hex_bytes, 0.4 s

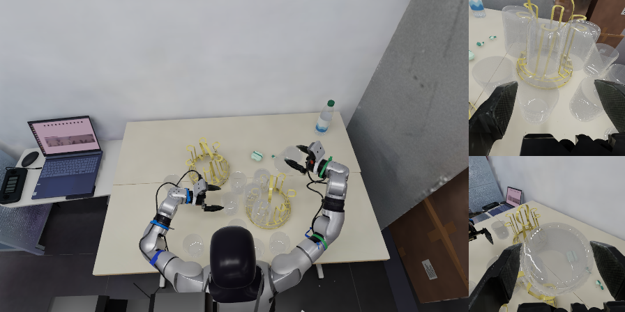R 189 804 534, -76 23 60, 63 5 78, 70. L -84 961 436, 94 34 10, 15 -13 -98, 81. Camera 1128, -2 83 55, 100 3 0

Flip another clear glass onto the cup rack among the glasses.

6EC7F09028BE51D78152F6307707858C16148BA000
